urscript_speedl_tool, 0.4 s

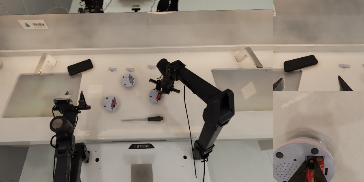R 134 770 406, -14 99 3, 92 14 -37, 8. L -298 635 330, -2 2 100, 100 -4 2, 64. Camera 826, -1 88 48, 100 1 0

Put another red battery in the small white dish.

speedl(in_tool([0.109, 0.018, -0.057, -0.11, 0.15, -0.20]), a=5) # right
rq_move(242) # right
speedl(in_tool([0.000, 0.000, 0.000, 0.00, 0.00, 0.00]), a=5) # left
rq_move(70) # left
